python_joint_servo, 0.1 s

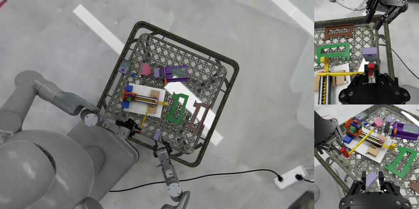R joints 5 89 -31 -107 58 -1 38, 388 -233 182, 39 76 -52, 90 -44 2, 25. L joints -40 29 71 -119 -45 47 10, 353 -119 164, 42 -73 -55, -90 -40 -17, 11. Camera 414 -191 1491, 7 7 -99, 71 -70 0
right.servo_j([0.089, 1.545, -0.546, -1.865, 1.016, -0.024, 0.670])
right.gripper.move(0.025)
left.servo_j([-0.702, 0.514, 1.247, -2.079, -0.788, 0.812, 0.183])
left.gripper.move(0.011)

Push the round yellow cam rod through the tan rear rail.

right.gripper.move(0.024)
left.servo_j([-0.575, 0.471, 1.267, -2.054, -0.757, 0.698, 0.297])
left.gripper.move(0.000)
